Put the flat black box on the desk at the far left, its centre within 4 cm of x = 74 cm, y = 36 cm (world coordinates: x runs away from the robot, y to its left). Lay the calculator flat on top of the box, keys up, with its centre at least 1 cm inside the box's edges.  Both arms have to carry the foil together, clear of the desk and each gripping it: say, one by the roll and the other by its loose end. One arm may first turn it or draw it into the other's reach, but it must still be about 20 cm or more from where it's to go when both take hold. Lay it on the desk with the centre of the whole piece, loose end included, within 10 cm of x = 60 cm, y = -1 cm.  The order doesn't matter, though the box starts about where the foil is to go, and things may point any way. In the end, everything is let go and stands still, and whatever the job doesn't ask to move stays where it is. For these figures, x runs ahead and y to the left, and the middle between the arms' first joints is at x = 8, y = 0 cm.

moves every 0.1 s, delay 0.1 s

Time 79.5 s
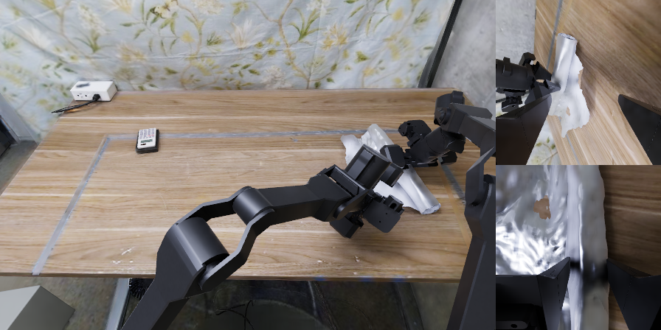C547 R602654386488592537599507515037 L573642350565562544452578461081

L513506503500497500492
L511506504499498500495
L510507504499499500492
L507504503500499499492
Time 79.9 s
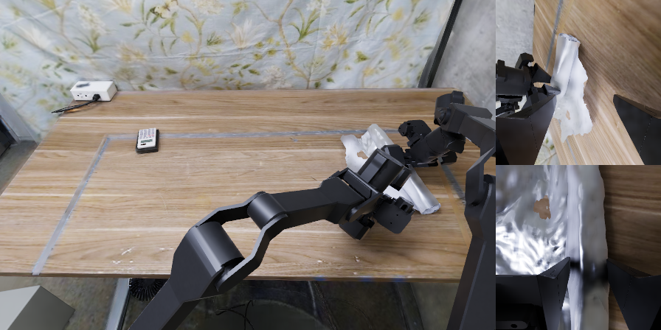C547 R602654386488592537599507515037 L578644351563562546452578460068

L505505503500499500492
L506506504500500500492
L507504503500501500492
L506505503500500500493
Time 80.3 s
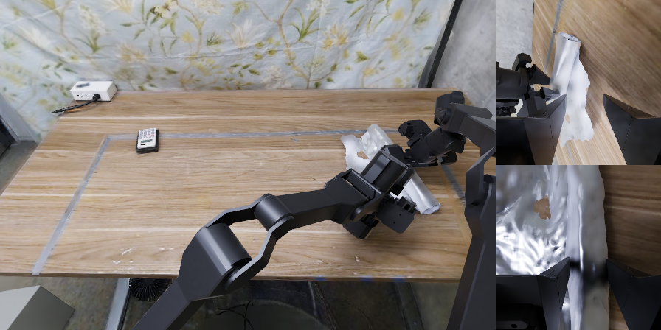C547 R602654386488592537599507515037 L580647353563562546453578459047

L506505504500500500492
L506505503500500500495
L504505502
L502502501
